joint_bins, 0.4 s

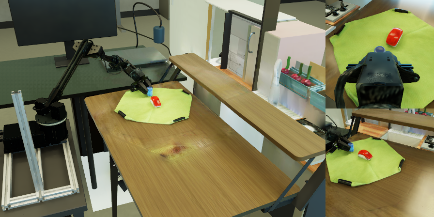R joints 45 56 -29 -58 89 122, 392 202 29, 42 -76 -50, -87 -49 1, 20. Camera 10 -995 637, 31 82 -49, 94 -35 -1

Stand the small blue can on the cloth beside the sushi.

128 129 127 128 128 128 0
